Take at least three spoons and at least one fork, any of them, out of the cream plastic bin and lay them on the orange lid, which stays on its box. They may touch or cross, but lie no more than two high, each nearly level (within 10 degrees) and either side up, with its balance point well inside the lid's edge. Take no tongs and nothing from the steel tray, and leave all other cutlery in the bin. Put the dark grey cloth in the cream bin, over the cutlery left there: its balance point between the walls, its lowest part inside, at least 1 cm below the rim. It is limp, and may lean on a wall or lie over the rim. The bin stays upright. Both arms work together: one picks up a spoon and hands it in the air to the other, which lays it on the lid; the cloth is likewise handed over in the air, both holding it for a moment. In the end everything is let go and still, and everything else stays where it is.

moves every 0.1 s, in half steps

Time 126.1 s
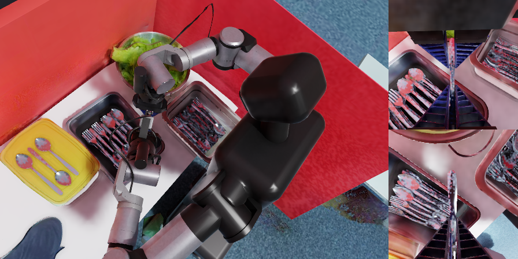C565 R508753366500600500599500488016e564678401 L507754358509559580599500489012e499695239

hold
R501504502
R503504501
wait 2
R501488502 L499506503
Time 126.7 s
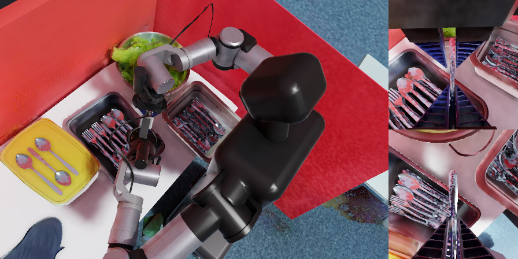C565 R508752366500600500599500488019e564677401 L507754358509559580599500489012e499695238

R501472502 L499514503
R496454500492500502500 L473504492500490500490
R492446498484500504500 L444488480500480500490
R490428498473500505540 L413474469500468500490
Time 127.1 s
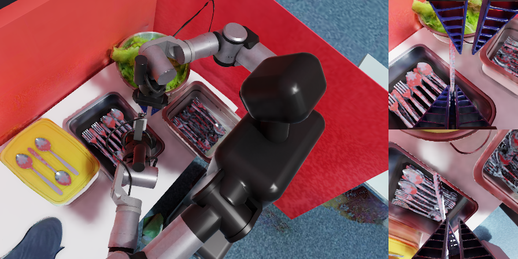C565 R508743366499600492599500489025e565674404 L499754356501560580600499500012e501694236

R489412497466500504540 L401468462500460500490
R487396500462502504540 L392472455501458502490
R486388496460502505529 L392476455501456502490
R485386497460504505517 L392484453500454500490
